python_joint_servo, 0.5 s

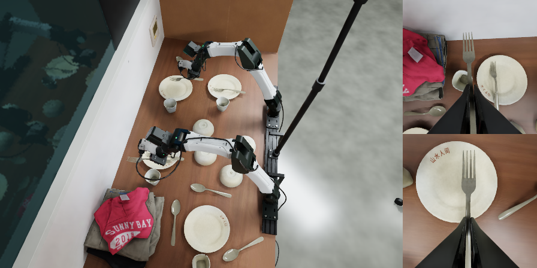R joints -20 128 105 -45 -10 -24, 503 -392 82, 41 5 -91, 11 -99 -1, 10. L joints -8 126 117 -49 -8 -4, 554 205 177, 55 6 -83, 2 -100 -5, 11. Camera 255 695 1252, 8 -52 -85, -99 -16 0
right.servo_j([-0.348, 2.240, 1.834, -0.781, -0.183, -0.414])
right.gripper.move(0.010)
left.servo_j([-0.135, 2.196, 2.048, -0.855, -0.139, -0.076])
left.gripper.move(0.011)

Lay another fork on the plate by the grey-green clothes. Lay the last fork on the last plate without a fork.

right.servo_j([-0.180, 2.333, 1.839, -0.652, -0.075, -0.163])
right.gripper.move(0.000)
left.servo_j([0.247, 1.851, 1.647, -0.826, 0.102, 0.279])
left.gripper.move(0.000)
